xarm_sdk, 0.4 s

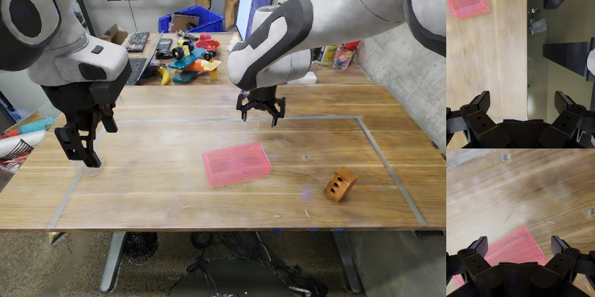R 593 -93 137, 2 -1 -100, -32 -95 0, 85. L 326 252 309, 0 2 -100, -100 3 0, 85. Camera 7 25 633, 69 0 -73, -1 -100 -1
right.set_servo_cartesian([593.4, -93.2, 137.1, 179.8, -1.6, -18.8])
right.set_gripper_position(849)
left.set_servo_cartesian([326.4, 252.4, 308.6, 180.0, 1.1, -91.8])
left.set_gripper_position(850)

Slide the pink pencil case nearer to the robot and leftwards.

right.set_servo_cartesian([594.8, -94.2, 140.5, 180.2, 0.0, -17.3])
